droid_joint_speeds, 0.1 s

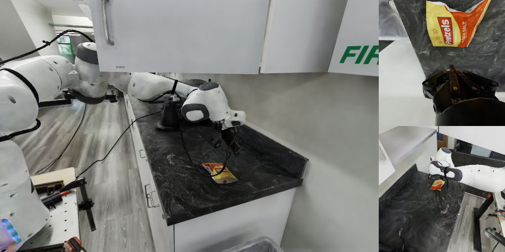R joints -128 -78 110 -96 99 134 -40, 751 -71 302, 45 -10 -89, 20 98 0, 0. Camera 181 -557 707, 51 78 -36, 84 -54 2

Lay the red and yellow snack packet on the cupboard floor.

[0.01, 0.00, 0.00, -0.01, 0.01, 0.00, -0.01, 1.00]
